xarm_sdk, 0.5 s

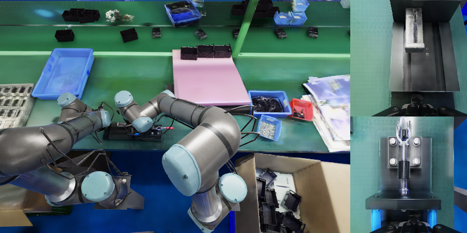R 327 184 84, 0 1 -100, -100 1 0, 0. L 357 367 43, -1 -32 -95, -100 1 0, 0. Camera -122 -46 1039, 49 1 -87, 1 -100 0
right.set_servo_cartesian([327.2, 183.5, 83.9, -179.9, 0.5, -90.4])
right.set_gripper_position(0)
left.set_servo_cartesian([356.9, 367.1, 42.7, 179.9, -19.0, -90.7])
left.set_gripper_position(3)

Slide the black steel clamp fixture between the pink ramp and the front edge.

right.set_servo_cartesian([327.3, 172.5, 85.6, -179.8, 0.1, -90.4])
left.set_servo_cartesian([354.9, 360.4, 42.4, 179.8, -19.9, -90.6])
left.set_gripper_position(4)
